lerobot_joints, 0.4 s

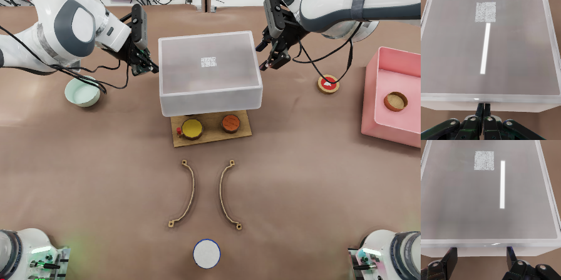R joints -12 23 40 -112 18 141 -84, 558 -165 202, -3 48 -88, 99 12 3, 64. L joints -13 13 -18 -121 -36 148 82, 521 162 197, 7 -48 -87, -99 -11 -2, 0. Camera 19 -15 867, 37 1 -93, 0 -100 0
{"right_j1.pos": -11.9, "right_j2.pos": 22.9, "right_j3.pos": 40.1, "right_j4.pos": -112.4, "right_j5.pos": 18.1, "right_j6.pos": 140.9, "right_j7.pos": -84.2, "right_grip.pos": 76, "left_j1.pos": -13.4, "left_j2.pos": 13.5, "left_j3.pos": -18.1, "left_j4.pos": -121.5, "left_j5.pos": -36.4, "left_j6.pos": 147.6, "left_j7.pos": 82.4, "left_grip.pos": 0}

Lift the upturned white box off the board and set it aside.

{"right_j1.pos": -5.4, "right_j2.pos": 34.3, "right_j3.pos": 34.8, "right_j4.pos": -94.4, "right_j5.pos": 12.2, "right_j6.pos": 134.5, "right_j7.pos": -77.5, "right_grip.pos": 76, "left_j1.pos": -14.2, "left_j2.pos": 26.0, "left_j3.pos": -15.4, "left_j4.pos": -101.4, "left_j5.pos": -28.6, "left_j6.pos": 139.1, "left_j7.pos": 78.5, "left_grip.pos": 0}
